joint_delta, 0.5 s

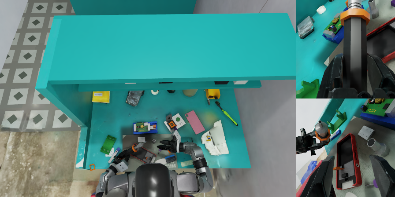R joints -6 -34 9 -6 45 49 51, 197 -61 86, 19 92 -34, 58 -39 -72, 46. L joints 35 27 0 -9 15 -34 -24, 156 125 68, 73 -58 -36, -68 -57 -45, 28. Camera 9 27 1188, 39 -2 -92, -3 -100 1

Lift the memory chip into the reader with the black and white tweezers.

R723542432390365297348495 L500500500500500500500484
